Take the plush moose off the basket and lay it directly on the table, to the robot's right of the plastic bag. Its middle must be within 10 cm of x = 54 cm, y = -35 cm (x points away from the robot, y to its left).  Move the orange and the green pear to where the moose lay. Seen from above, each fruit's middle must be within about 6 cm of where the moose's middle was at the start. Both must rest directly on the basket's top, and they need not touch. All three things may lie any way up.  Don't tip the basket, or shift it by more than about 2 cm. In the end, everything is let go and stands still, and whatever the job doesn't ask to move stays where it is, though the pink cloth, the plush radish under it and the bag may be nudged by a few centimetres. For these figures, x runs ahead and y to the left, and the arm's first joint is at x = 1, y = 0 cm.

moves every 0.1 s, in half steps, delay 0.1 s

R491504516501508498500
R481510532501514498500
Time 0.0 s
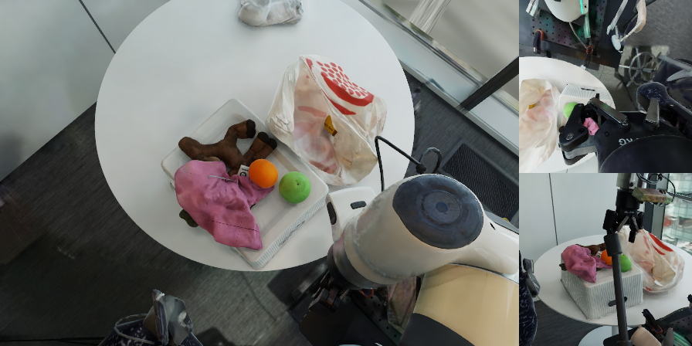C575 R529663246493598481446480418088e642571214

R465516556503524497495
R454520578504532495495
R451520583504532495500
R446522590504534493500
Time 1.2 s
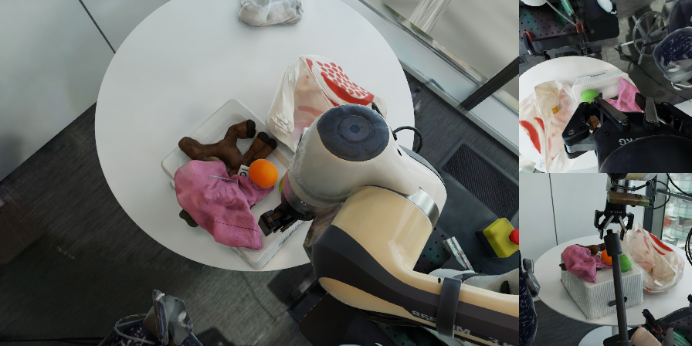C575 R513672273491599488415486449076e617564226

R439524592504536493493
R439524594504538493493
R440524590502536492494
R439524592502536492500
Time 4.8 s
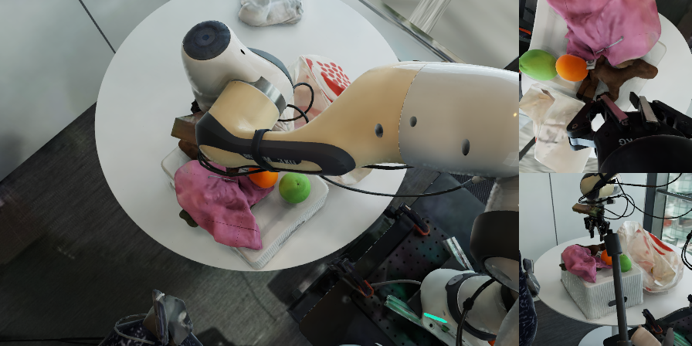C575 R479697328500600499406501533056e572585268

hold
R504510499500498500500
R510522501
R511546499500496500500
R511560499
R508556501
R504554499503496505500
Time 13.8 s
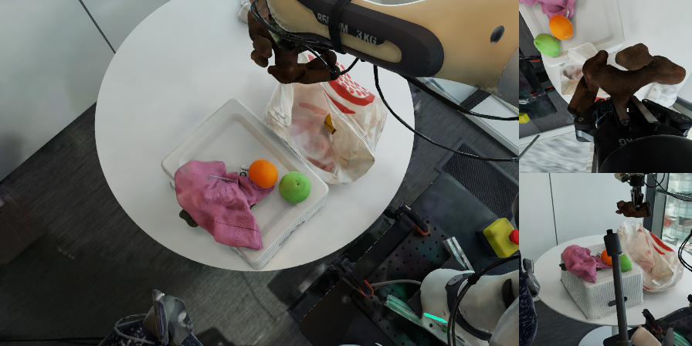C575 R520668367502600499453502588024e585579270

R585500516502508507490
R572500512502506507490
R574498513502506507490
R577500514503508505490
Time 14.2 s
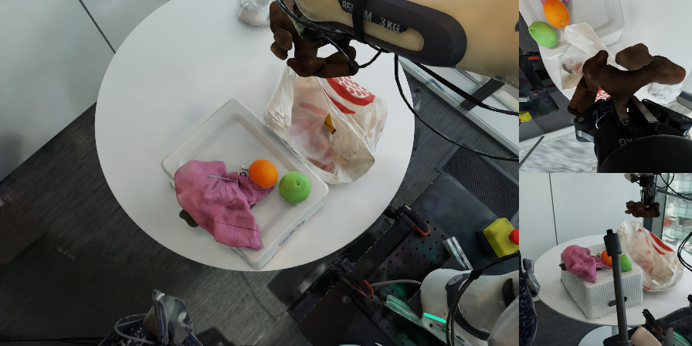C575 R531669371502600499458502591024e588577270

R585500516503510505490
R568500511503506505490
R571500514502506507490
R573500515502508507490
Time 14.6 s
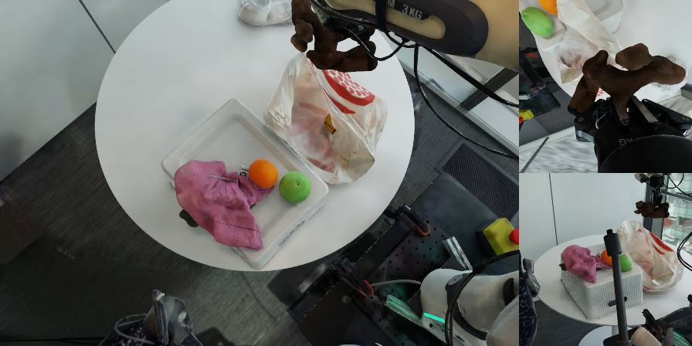C575 R542669375502600499463502593024e591576270

R582500520503510505490
R569500514503506505490
R569504514503506505490
R570506516503508505490
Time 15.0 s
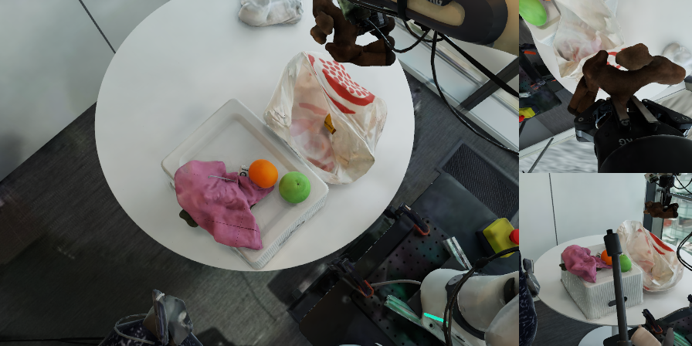C575 R554670380502600499469502595024e594576271

R580510519503508505490
R564508516503506505490
R568514517503506505490
R569522522505508506490
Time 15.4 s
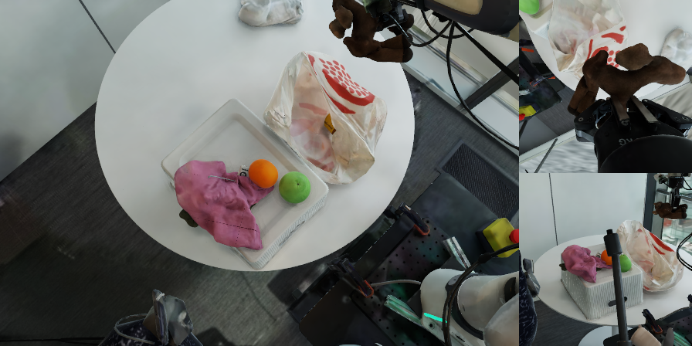C575 R565671383502600498475502597024e596576272

R576530526505510506490
R560528521503506505490
R562538524503506505490
R561546526503508503490
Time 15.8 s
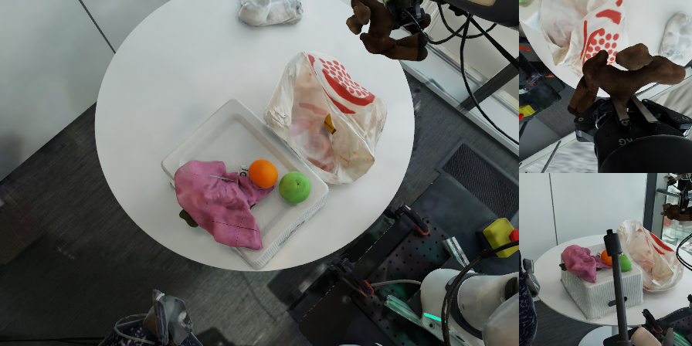C575 R576674387501600498480502598024e598576274

R566554529503510503490
R553546523503506503490
R552554523503506503490
R550560522503508503490
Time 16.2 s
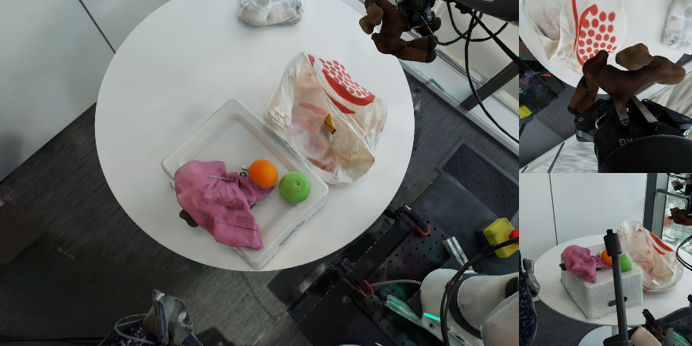C575 R584679390501600498485502599024e599578277

R553570523503510503490
R544558520503506503490
R542566520503506503490
R536572518504508501490
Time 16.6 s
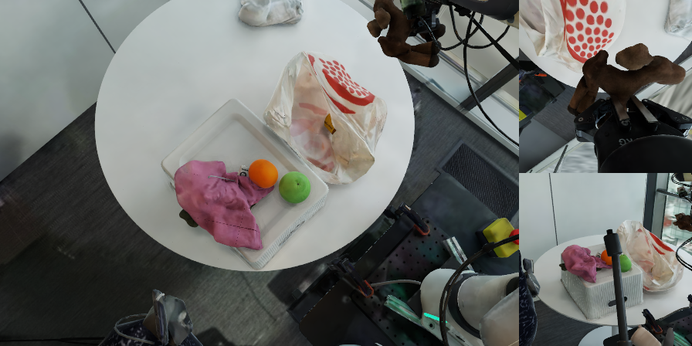C575 R592689393501600498491502600024e599581282

R538582518504510501490
R529570513504508501490
R527576513504508501490
R524580512503510503490
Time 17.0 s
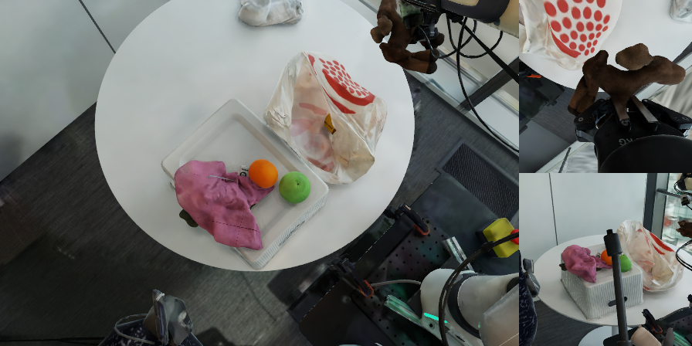C575 R597699395501600498496502600024e598586286

R522588511503512503490
R518572508504510501490
R516578509504510501490
R510580507506512502490
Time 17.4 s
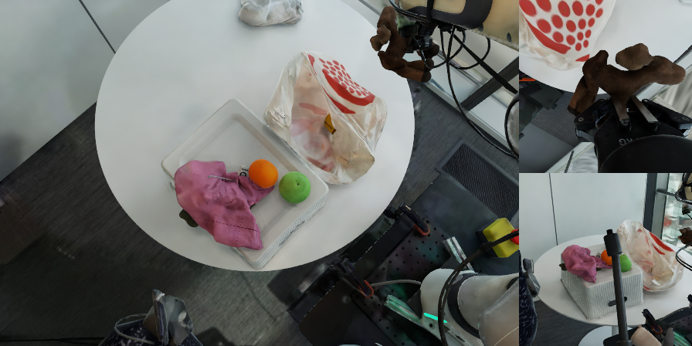C575 R600711396501600498501502600024e597590291

R508584509506512502490
R506592506504510501490
R505598506503506503490
R500574506
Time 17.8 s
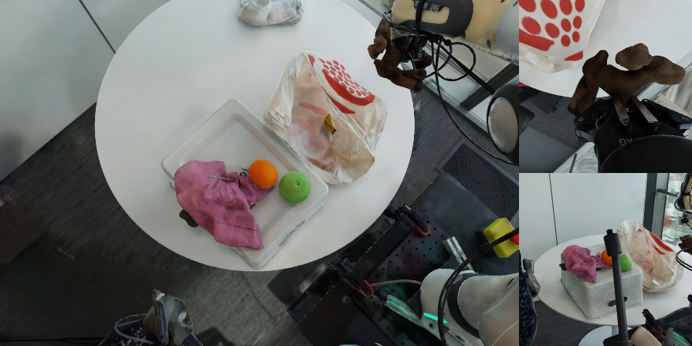C575 R602721396501600499506501600024e596595295

R499574508
R498572512
R496558513
R496560511
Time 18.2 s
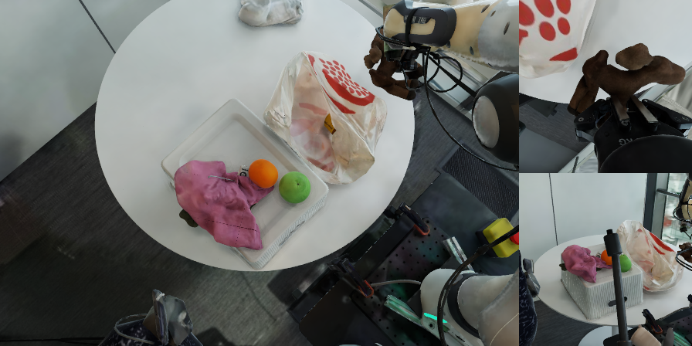C575 R602735395501600498508502600024e595602299

R496554511
R498550512
R498544512
R498536514
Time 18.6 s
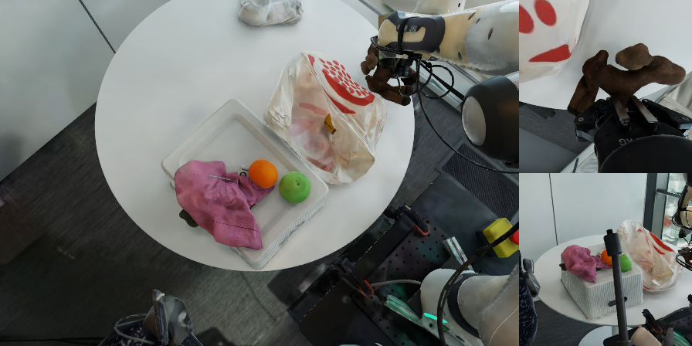C575 R602742395501600498509502600024e595606302

R498528514503498503490
R496524511503498503490
R496522511505498504490
R497522510505498504490
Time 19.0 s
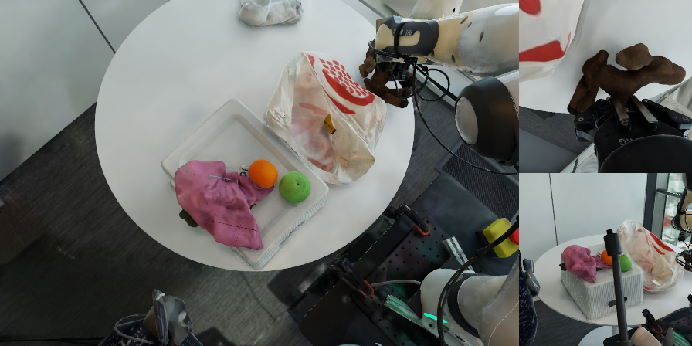C575 R602747396502600498509502600024e594609304

R497522510505498504490
R497518510503498503490
R497512510503496505522
R497508510503498505522
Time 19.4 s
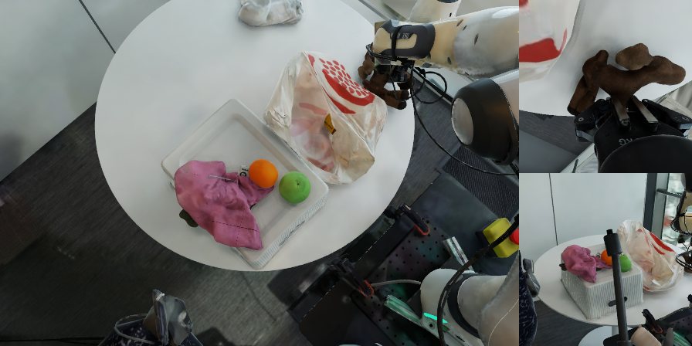C575 R602749396502600498509502600024e594611304

R497504510505498506522
R498502508503498505514
R496504505503496505505
R497504503
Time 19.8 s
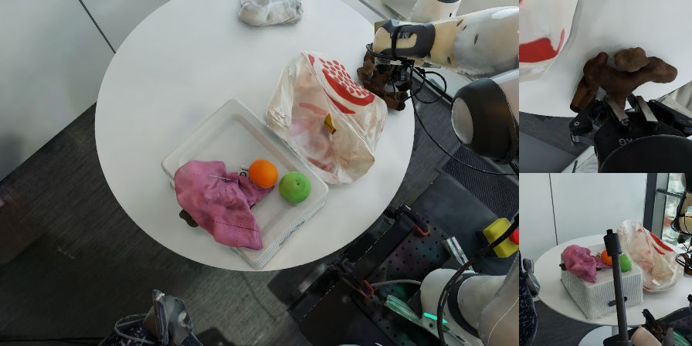C575 R602750397501600499508501600045e595612305

hold
hold
hold
hold
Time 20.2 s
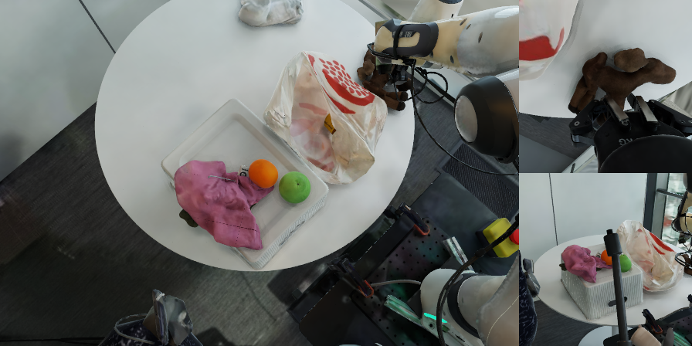C575 R602750397499600500507500600045e596612305

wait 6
R501480498
R501460498
R501418498
R501376496
R497340484497496495500
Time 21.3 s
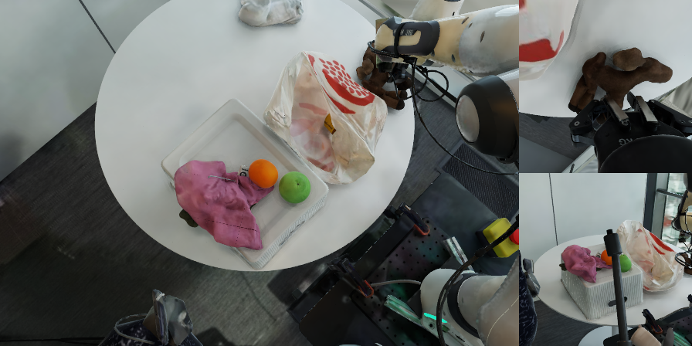C575 R602747399499600501507499600045e596610304

R493320468492492491500
R494362458492494491506
R482372438490494491506
R474378423489492488505
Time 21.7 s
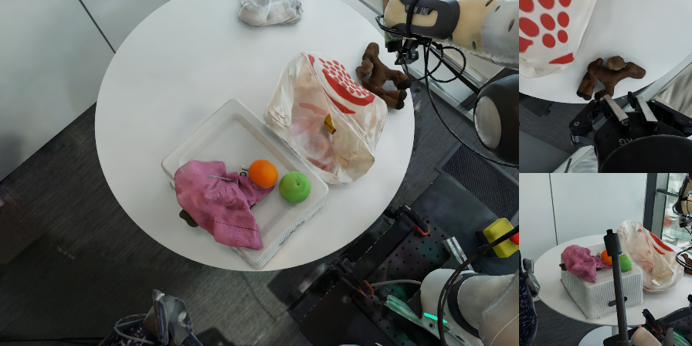C575 R599726400500600502503498600049e595599297

R457378403488490484500
R443372390488490484500
R456404406492494487506
R456406400491496489506
